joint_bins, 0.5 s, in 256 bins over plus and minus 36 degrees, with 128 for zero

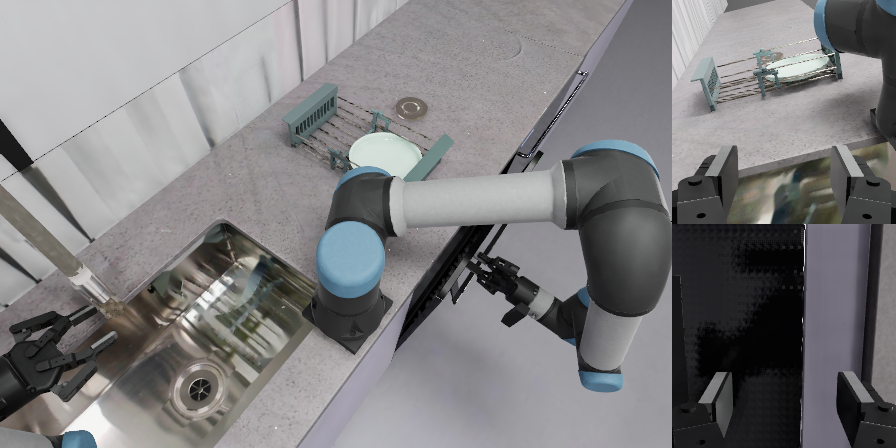R joints -333 -20 91 -63 -64 86, -156 -652 -113, 99 0 12, -12 0 99, 50. L joints -218 -69 156 -246 -144 30, 233 38 227, -6 -98 -21, -97 10 -22, 45. Camera -211 6 856, 35 -45 -82, -79 -61 0

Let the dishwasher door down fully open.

124 100 148 85 125 150 149 128 128 128 128 128 128 136
